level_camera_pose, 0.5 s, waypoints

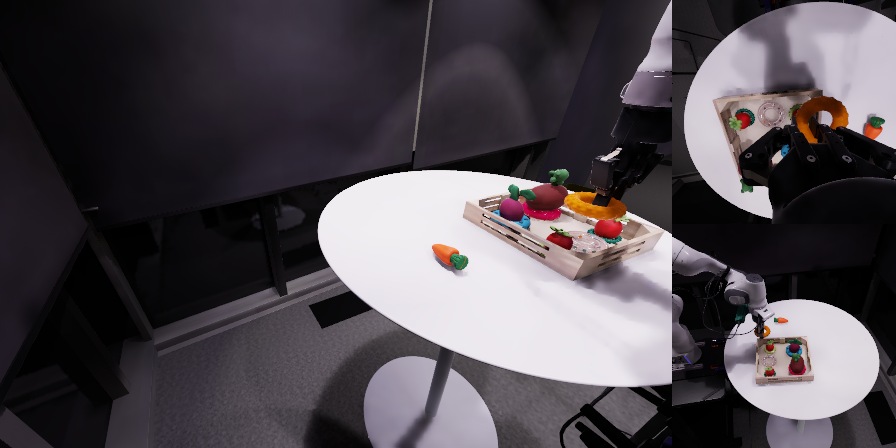R 511 228 471, -1 100 0, -96 -1 -28, 28. Camera 378, -1 49 87, 100 3 0
R628557368499600500404499472028

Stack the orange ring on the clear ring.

R649575381500600499400500502000
